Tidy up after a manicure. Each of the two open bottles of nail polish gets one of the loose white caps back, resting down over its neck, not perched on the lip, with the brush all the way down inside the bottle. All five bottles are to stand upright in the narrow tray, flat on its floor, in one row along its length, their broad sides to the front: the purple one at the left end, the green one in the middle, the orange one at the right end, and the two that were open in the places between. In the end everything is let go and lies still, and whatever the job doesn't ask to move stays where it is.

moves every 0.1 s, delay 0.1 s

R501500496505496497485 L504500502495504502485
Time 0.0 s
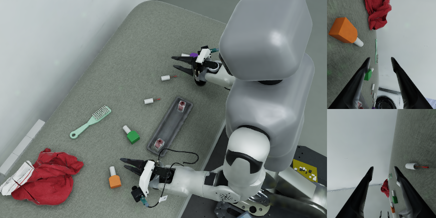C560 R510758453408516536516599496042e583735417 L472761357410521538482402512041e548733331

R503500492510492495485 L507499505490509504485
R505500486516487491492 L512498508483515507492
R506500481521483488500 L516498510478520509500
R508500480523481487500 L518499511476521509500
R508501481523481487500 L518499511476520510500
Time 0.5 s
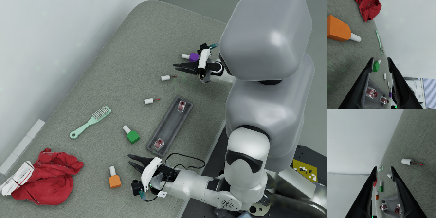C560 R512758446405522521527592528027e588734419 L477760361419525553499409542027e549733326

R508502481522482487500 L518500511477520510500
R508502480522482487500 L518501511477521509500
R508504479523481488500 L519503511476521509500
R508505479522481488500 L519504511476520510500
R508507478522482487500 L520505512477520509500
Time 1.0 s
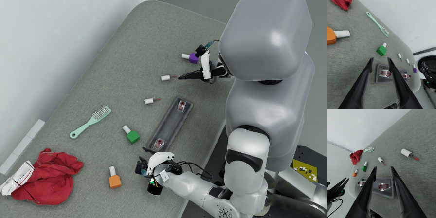C560 R517759436408539501527562573027e595731425 L487760368437540566536439571027e548730318

R508508477523482487500 L521506512477521509500
R509509477522481488500 L520507512477521510500
R509509478522481488500 L520507512477520510500
R508508479522482488500 L519507512478520509500
R507507479520483489500 L518507512479519509500e485497500
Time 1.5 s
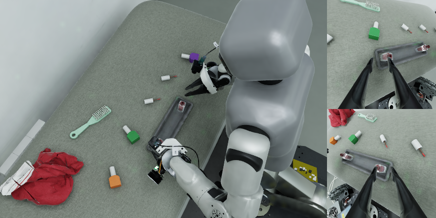C560 R522764424422562493506519598027e597729430 L498764374455561564571481568027e544728315

R505505485514488493500 L513504509485513507500
R502503491509493496500 L508502506491509504500
R501501496505497498500 L503501502496504502500
Re498498505
Re498498505
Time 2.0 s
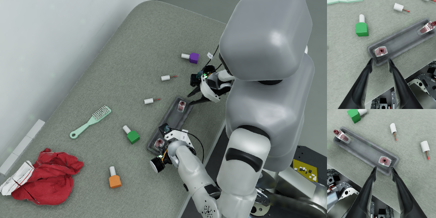C560 R524766418429571494492500600027e595729432 L502766377460571559583500556027e540728315

hold
hold
hold
R498502500 L499502502
R496505500 L498505504
R493509500500499499500 L496508507
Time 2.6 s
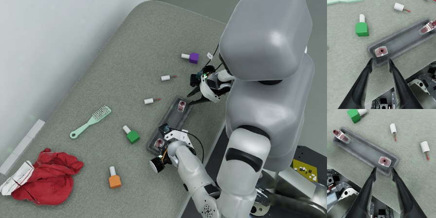C560 R523767418429570495492499600027e594729433 L502767378460570558583500556027e539728316

R491510500 L495510508
R491510500499499500500 L495510508
R492511500 L495510508
R494508500 L496507507
R496505499500499500500 L498504505
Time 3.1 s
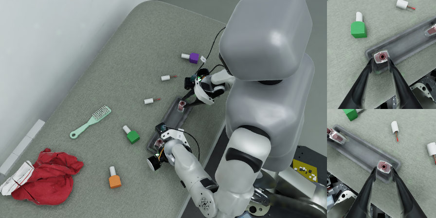C560 R519772419430571493490500600027e590730431 L500772381460570558583500556027e538729321

R498502499 L499502502
hold
hold
hold
R500500499500500500474 L500500501500500500474
